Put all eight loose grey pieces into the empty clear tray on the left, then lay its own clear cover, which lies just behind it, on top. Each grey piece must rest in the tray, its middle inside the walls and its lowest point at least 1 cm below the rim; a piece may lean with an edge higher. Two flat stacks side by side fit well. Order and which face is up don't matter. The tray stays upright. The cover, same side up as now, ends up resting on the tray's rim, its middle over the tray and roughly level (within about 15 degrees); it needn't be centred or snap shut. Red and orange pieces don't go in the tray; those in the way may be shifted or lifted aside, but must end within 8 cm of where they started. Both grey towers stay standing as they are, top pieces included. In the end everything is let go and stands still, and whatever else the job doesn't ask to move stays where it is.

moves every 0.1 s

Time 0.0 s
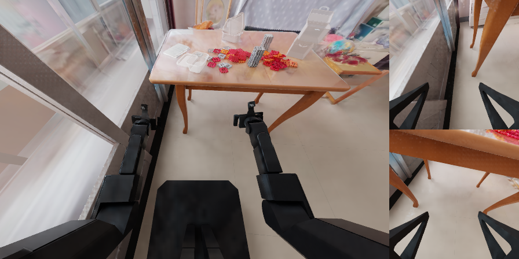C559 R574630353508552585599483501099e582608234 L434635351487555583598517504099e431608233

R501487494497493496500 L501506488497500499500
R501474488494486493500 L501512476495500499500
R506459487497484491500 L502518467493500499500
R504457487498484490500 L502518466493500498500
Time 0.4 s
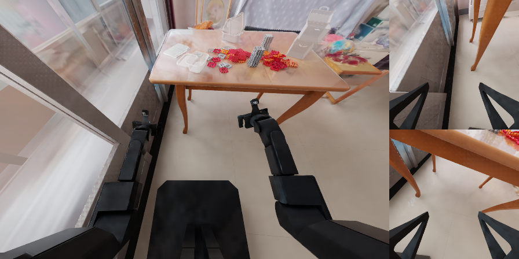C559 R575625348500559581596477517099e590605233 L435640343488560579599517502099e431609228

R496461486496482491500 L502513470494499498500
R494463486496482491500 L501512470494499499500
R496462488497483490500 L501513469494500498500
R493460490497483491500 L502514468494500498500
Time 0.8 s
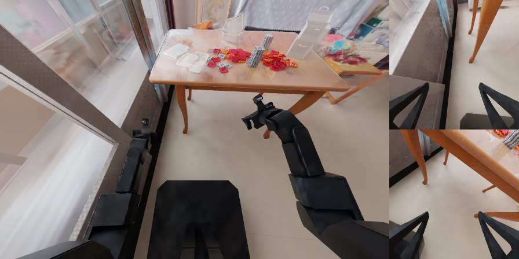C559 R574614341489568572586470542099e603599234 L436646332490567573599514501099e431608219

R491461491497482491500 L501514468494499499500
R490463491497482491500 L501514469494499498500
R489465491497483490500 L502514469494499498500
R487466490497483491500 L503515469494499498500
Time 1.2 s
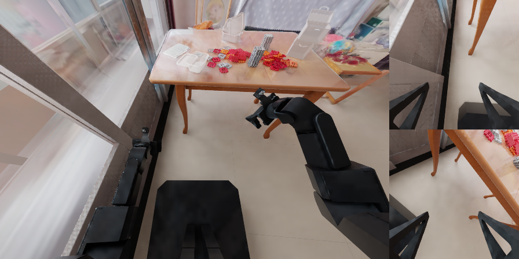C559 R570601335480577560567466566099e615589242 L436653319490574567599513500099e431607210

R484468489496482491500 L504515468494500498500
R485470490496482490500 L504515468493500497500
R483470491497482491500e525460531 L504515468493499497500
R482472490496483491500e525455533 L503514469494499498500
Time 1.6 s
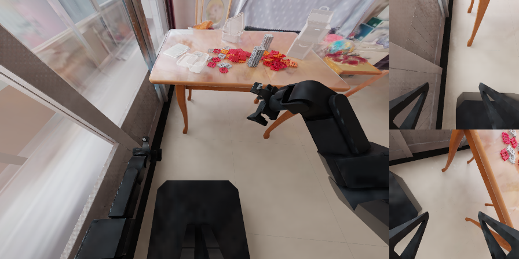C559 R563591331476585547545467583099e622578253 L436660307492580560599510499099e431605202

R484474488496482488500 L504515469494499498500
R478475489496482490500 L505515468493499497500
R474476489495482492500e508456538 L506515468493499497500
R473476490496482492500e510441542 L505515468494499498500
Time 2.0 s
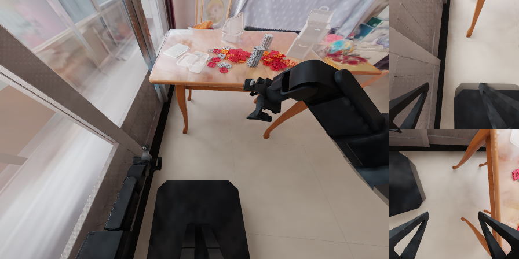C559 R554583326476591533520471594099e626562267 L437666295494585552600508499099e431603195

R480477489496482488500 L506516467493499497500
R476480488495482489500 L506517467493499497500
R471482489495482490500e488441542 L504517468493499498500
R471482489495482490500e482440542 L505519466492499497500
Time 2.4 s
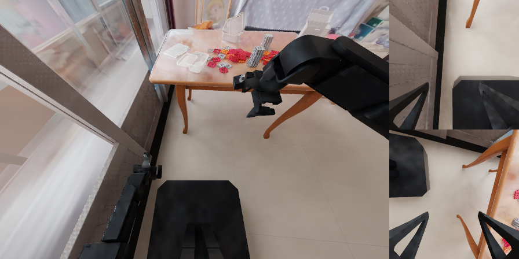C559 R546575321482596520494478597099e625539282 L438671284496589546600506498099e432601189

R469482490495482490500 L505521464492499497500
R468483490494482490500 L504521463492499498500
R479490496497489494500e478460524 L503514475494499498500
R484489499498491494500 L504512478495499498500
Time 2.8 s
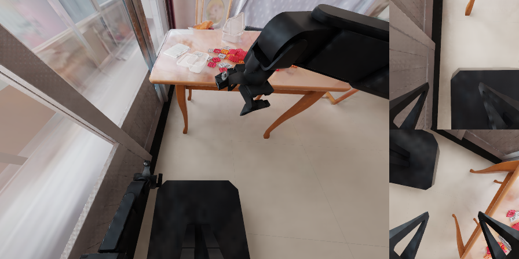C559 R535569318489599510473487595099e615522295 L439677274498592539600503498099e432599185

R486491495496490493500 L504511480495499498500
R478489495496489495500 L504514475494499498500
R486491498499493497500e481468512 L503510481496499499500
R491493500500495497500e484468508 L503508484496499499500
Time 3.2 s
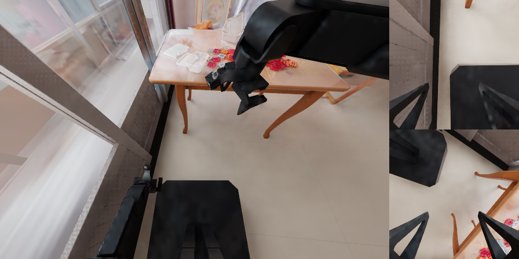C559 R530567316493600504462493592099e608513300 L439680269498594535600502498099e432598183

R494494499499495495500 L504507486496499498500
R489494498498494496500 L504508485496499498500
R490495498499494497500e481474507 L503508485497499499500
R491494499499496497500e482468504 L503508486497499499500
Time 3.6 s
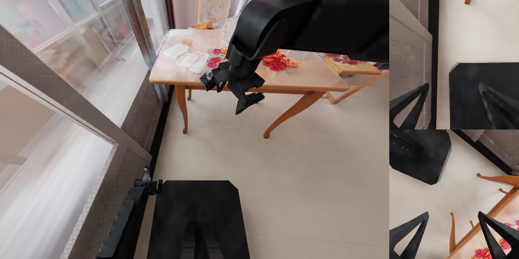C559 R527565315496600501456497590099e603506302 L439682266499594533600501498099e432597182

R495492501500496496500 L503507486497499499500
R492495498499496497500 L503506487497499499500
R493497497498496498500e483475502 L504506487497499499500
R494497498499497499500e486476501 L504505490497499499500
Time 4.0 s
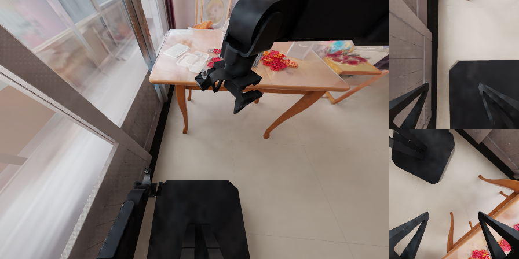C559 R524564314498600499451500587099e598498303 L439683263499595532600501498099e432597182

R500495504502499497500 L504504493
L503503494
L504503494
L504503494
L504503494
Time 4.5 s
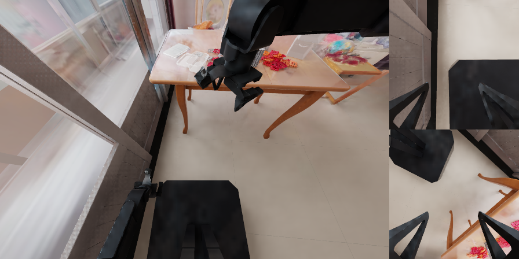C559 R524563315499600500451500587099e597495303 L440683263500595531600501498099e432597182

L502502495
L501501497
hold
hold
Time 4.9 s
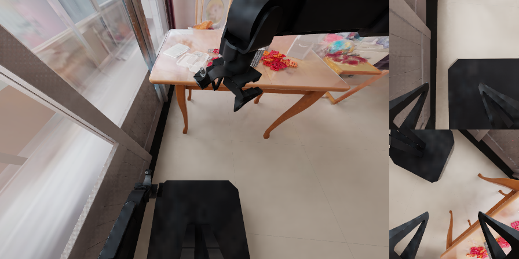C559 R524563315499600500451500587099e597495303 L440684262500595530600500499099e433597182

B505498501
B509497503
B514495504
B518494505
B520493505
B520493505
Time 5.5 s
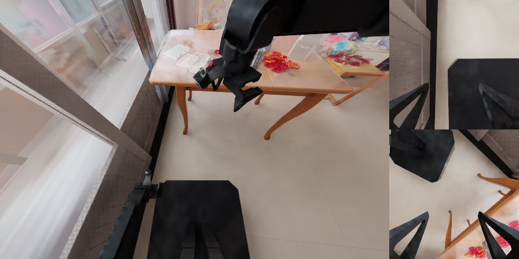C560 R524559313500600500451500587099e596491302 L440680260500595530600500499099e433593180

B520492505
B520492506
B520492506
B520492506
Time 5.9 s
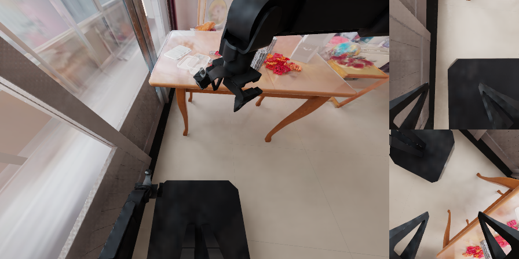C560 R526562311500600500451500587099e598494299 L442683258500595530600500499099e434596177

B520493506
B520493506
B520493506
B520493505
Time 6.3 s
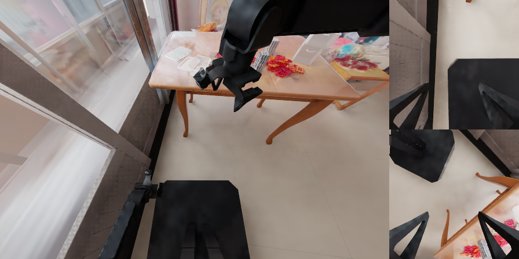C560 R521556312500600500450500587099e594488301 L438677259500595530600500499099e431590178

B520492505
B520492506
B519492506
B519492506
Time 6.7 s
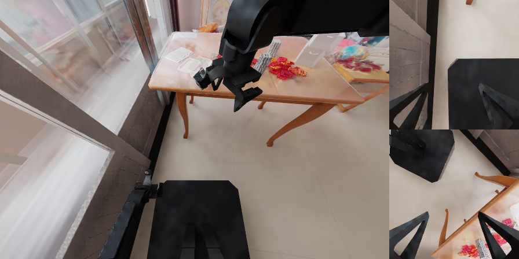C560 R522558315500600500451500587099e594490304 L438678262500595530600500499099e431591181

B519493506
B520493505
B520493505
B520493505
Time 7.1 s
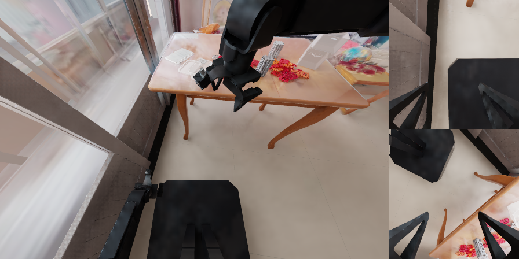C559 R527555313500600500451500587099e599487301 L443676261500595530600500498099e435589181

B520492506
B520492506
B520492506
B520492506
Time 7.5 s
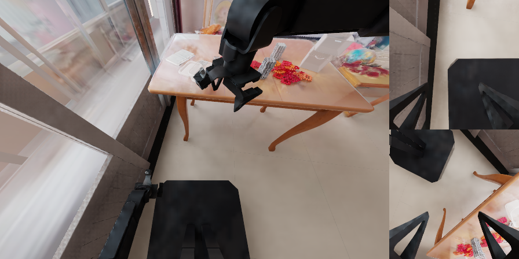C559 R521565310500600500451500587099e593497299 L437686257500595530600500498099e429599177

B520493506
B520493506
B520493505
B520492505
